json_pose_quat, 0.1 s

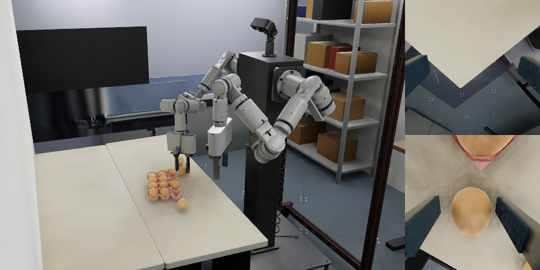R 421 -52 32, 1 13 -99, 57 -82 -10, 59. L 418 420 237, -4 -4 -100, -65 -76 6, 94. Camera 954 1672 870, -33 -88 -34, -94 35 0
{"right": {"position": [0.421, -0.052, 0.032], "rotation": [0.063, -0.953, -0.295, -0.025], "gripper": 0.059}, "left": {"position": [0.418, 0.420, 0.237], "rotation": [0.024, 0.937, -0.347, -0.014], "gripper": 0.094}}

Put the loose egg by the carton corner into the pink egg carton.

{"right": {"position": [0.420, -0.052, 0.030], "rotation": [0.063, -0.953, -0.296, -0.025], "gripper": 0.054}}
